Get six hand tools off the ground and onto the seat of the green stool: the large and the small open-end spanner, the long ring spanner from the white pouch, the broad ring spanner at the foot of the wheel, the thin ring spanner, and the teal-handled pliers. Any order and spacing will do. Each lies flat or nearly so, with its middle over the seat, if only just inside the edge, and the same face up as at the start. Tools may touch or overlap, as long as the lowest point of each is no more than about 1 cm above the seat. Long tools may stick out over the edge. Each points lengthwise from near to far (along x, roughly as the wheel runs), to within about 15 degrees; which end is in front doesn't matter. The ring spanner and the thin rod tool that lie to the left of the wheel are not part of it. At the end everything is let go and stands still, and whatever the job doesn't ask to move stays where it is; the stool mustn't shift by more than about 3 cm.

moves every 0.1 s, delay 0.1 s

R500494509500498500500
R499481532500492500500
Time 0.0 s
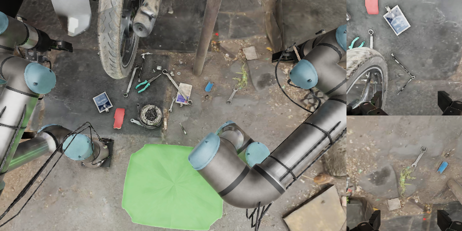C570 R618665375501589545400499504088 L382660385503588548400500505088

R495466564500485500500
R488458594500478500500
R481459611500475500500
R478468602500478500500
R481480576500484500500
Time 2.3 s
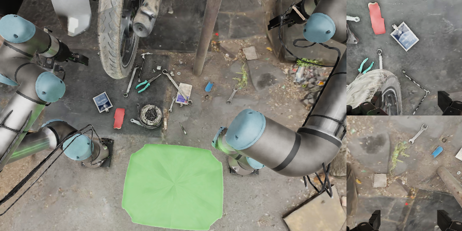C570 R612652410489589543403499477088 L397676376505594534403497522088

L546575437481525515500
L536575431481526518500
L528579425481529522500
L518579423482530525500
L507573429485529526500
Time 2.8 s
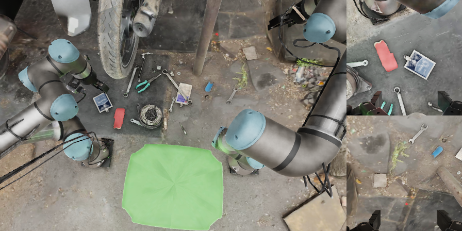C570 R612652410489589543403499477088 L411700357495599512414489550088

L498563439489526524500
L493550452492522521500
L492536466495516516500
L493522479497511510500
L495513488498506506500
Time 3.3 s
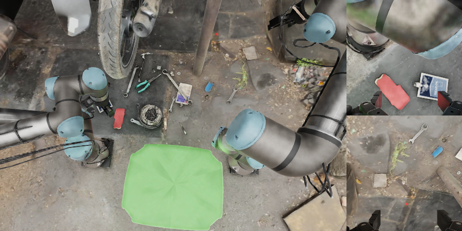C570 R612652410489589543403499477088 L412718339474597505433479571088

L497506494499503503500
L498503497
L499502498
hold
hold
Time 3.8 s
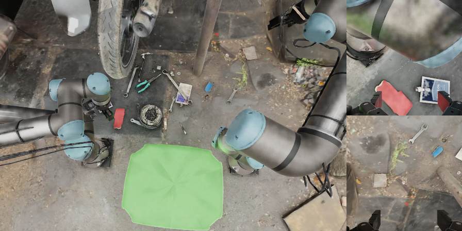C570 R612652410489589543403499477088 L411720337471596505437477574088

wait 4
L504498502
L513495506
L528492514500501498500
L547488524499501497500
L565488537499501496500
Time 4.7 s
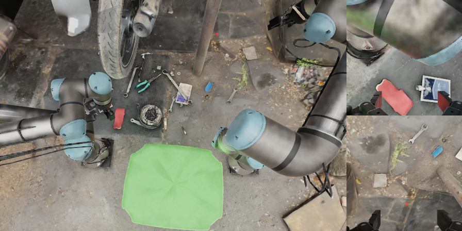C570 R612652410489590543403499477088 L413719338471596504437477574088

L581491551499501495500
L594499567499501494500
L602510582499501494500
L580512569499501495500
L580523579500501495500
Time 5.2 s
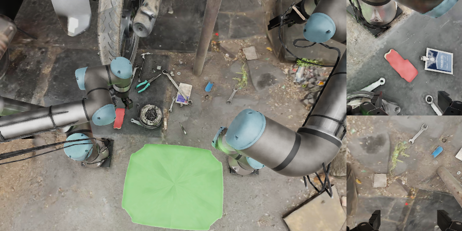C570 R612652410489590543403499477088 L437718353476597503437482575088

L577535589500501495500
L577548602501501495500
L559541584501501496500
L553550587501501496500
L545555586501501496500
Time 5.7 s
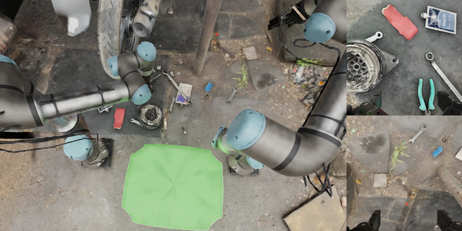C570 R612652410489590543403499477088 L460727378480598503436485576088

L539559585501501496500
L531557578501501497500
L522547562
L513532542
L507519525
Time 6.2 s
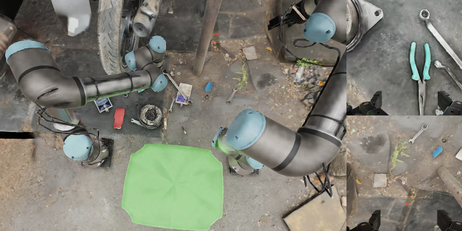C570 R612652410489590543403499477088 L471743401484599504437486576088

L504510514
L502505507
L501502504
L501501503
L501500502
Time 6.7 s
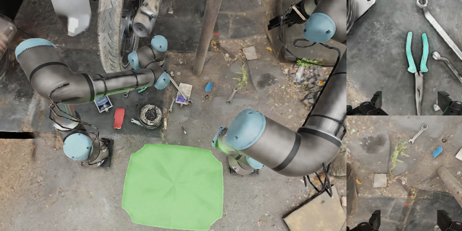C570 R612652410489590543403499477088 L472747405484599504437486576088

hold
hold
hold
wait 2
L496505502500500500460
L493510504500500500460
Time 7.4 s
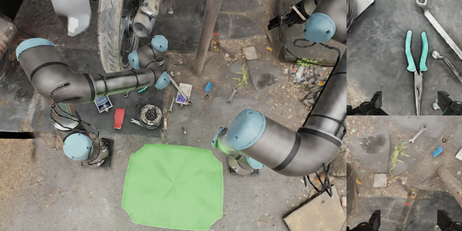C570 R612652410489590543403499477088 L472747406484599505437486576088

L490514506500500500460
L488519506
L489517506500499500470
L489518506500499500485
L488518506500499500494
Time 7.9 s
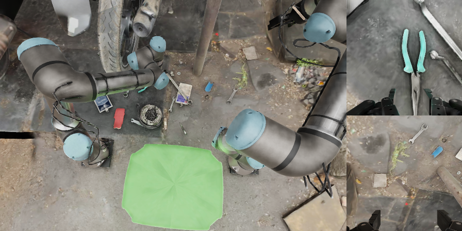C570 R612652410489590543403499477088 L470750408484599505437486576047

L488519507500499500494
L487520507
L489518506
L490520504
L492521503
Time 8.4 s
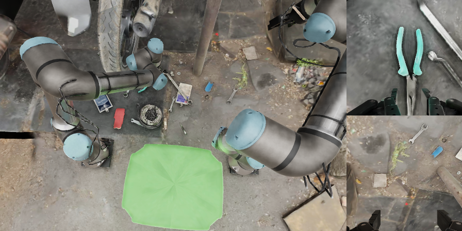C570 R612652410489590543403499477088 L467756410485599505436486575041

L494521502
L495519501
L496516500
L497511500500500500460
L498508499500500500460
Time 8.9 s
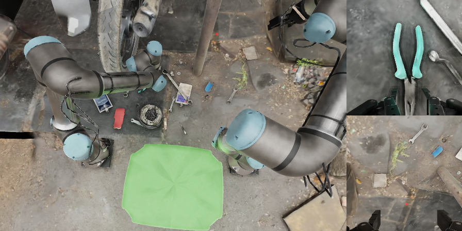C570 R612652410489590543403499477088 L465761411485599505436486575041

L498505499500500500460
L499503499
L499502499500500501475
L499502499500500501480
L499501499500500501480
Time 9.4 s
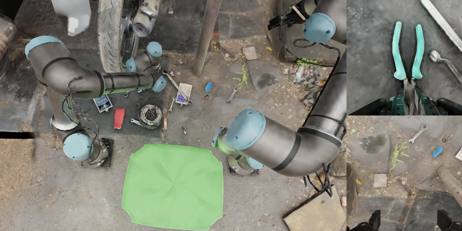C570 R612652410489590543403499477088 L465762411485599505436486575020

L499499499500500501480
L503495499
L507491499
L512486499
L516483499
L518481499
L518480499
L518480499
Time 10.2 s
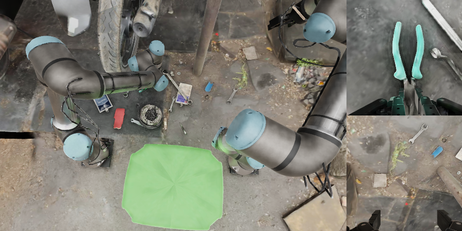C570 R612652410489590543403499477088 L468759411484599505436485575020

L515484499
L511488500
L507492500
L504494500
L502496500
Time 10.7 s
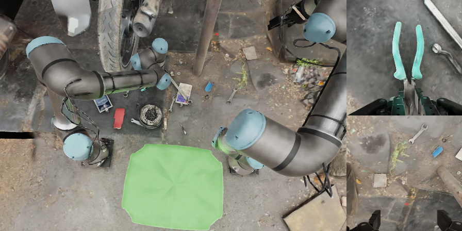C570 R612652410489590543403499477088 L472755410484598505436485575020

L502497499
L501497499
L501498500
hold
hold
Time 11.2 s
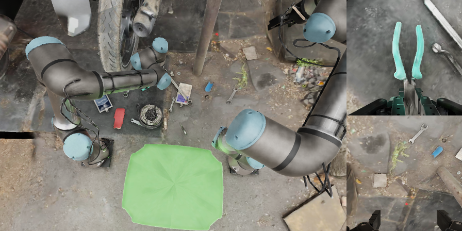C570 R612652410489590543403499477088 L472754410484599505436486575020

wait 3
L505497495500502500490
L519485482500507499490
L539468461501516499490
L560447434501526499490
L575427404502536499490
L561439417502530499490
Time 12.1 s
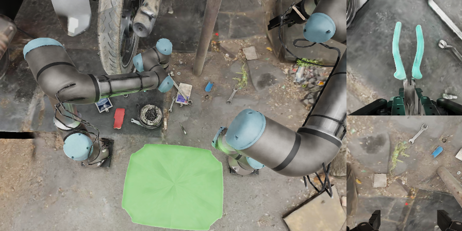C570 R612652410489589543403499477088 L481747403486599508445486582020

L563427396502537499490
L544447421502527499490
L545434397502535499490
L541422374503542499490
L531436394502535499490
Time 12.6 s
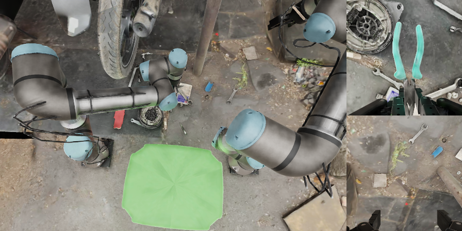C570 R612652410489589543403499477088 L499727375491599514476484596020

L523427376502541499490
L512448409502530499490
L504440395502536499490
L494437387502540498490
L492449409502533499490
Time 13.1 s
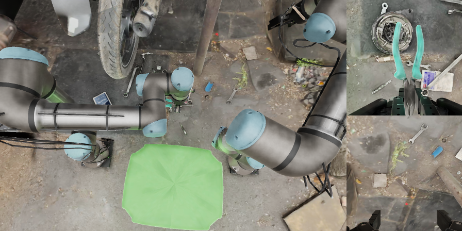C570 R612652410489589543403499477088 L506707341499598518513482598020

L484448407502535499490
L478453415502533499490
L476458424502531499490
L478467440502525499490
L483478460501517499490
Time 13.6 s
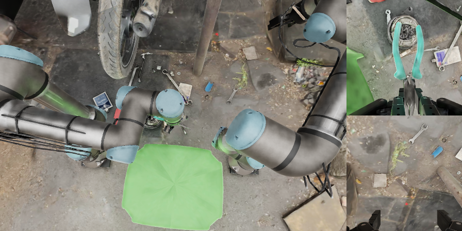C570 R612652410489589543403499477088 L502691313507598519546480587020

L489488477501510499490
L494494488501505500490
L497498495
L498500498
hold
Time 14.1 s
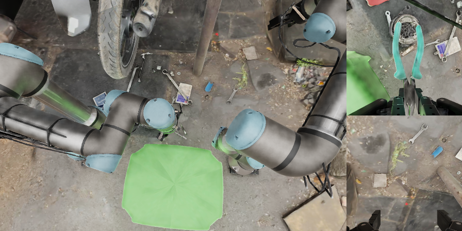C570 R612652410489589543403499477088 L499687306510598519555479581020

hold
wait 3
L501501489500506500490
L502501458500522502490
L499501418500543504490
L492501379500564507490
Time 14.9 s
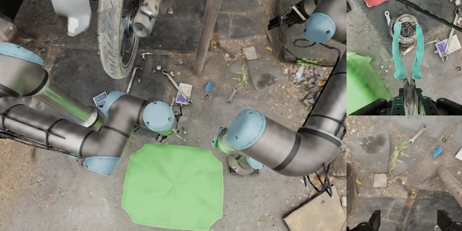C570 R612652410489589543403499477088 L499687302510598519561479577020

L491501394500555506490
L480501381501563506490
L472501386502562506490
L471501401502554505490
L476501428501540504490
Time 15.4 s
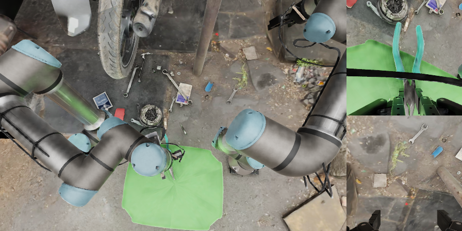C570 R612652410489589543403499477088 L496687269514598512595484527020

L484500455501525502490
L490500476500514501490
L495500489500507501490
L498500495500503500490
L499500497
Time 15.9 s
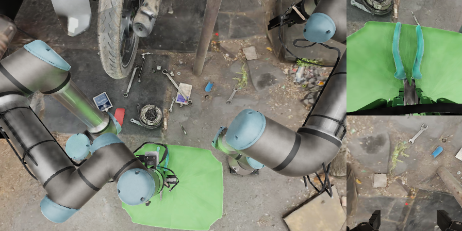C570 R612652410489589543403499477088 L491687255514599509599486501020

hold
hold
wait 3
L501505501
L500509501
L500513501
